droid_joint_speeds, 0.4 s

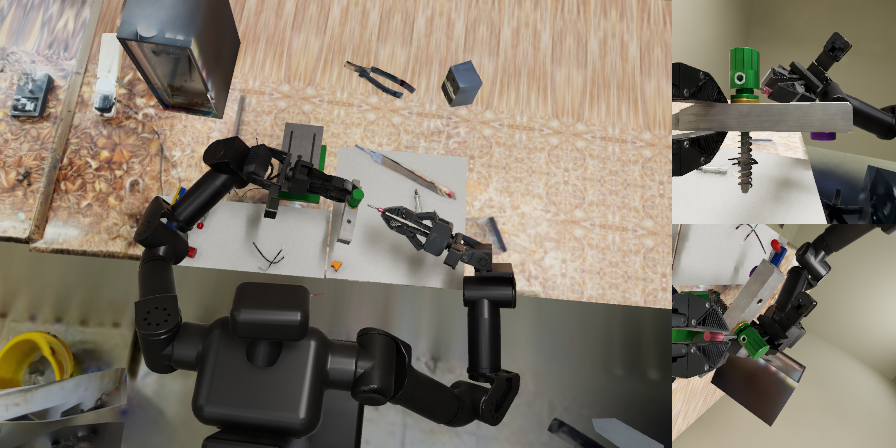R joints 18 -52 -28 -119 -43 -13 65, 372 -226 225, 34 94 -6, 81 -26 52, 9. L joints -59 25 -51 -81 -3 -47 -46, 423 -133 193, -12 -97 -19, -18 21 -96, 26. Camera -20 -146 1445, 28 3 -96, 13 -99 0

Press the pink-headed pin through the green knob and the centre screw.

[-0.02, -0.01, 0.02, -0.01, 0.01, 0.00, -0.02, 1.00, 0.00, 0.00, -0.01, -0.01, 0.03, 0.02, -0.02, 1.00]
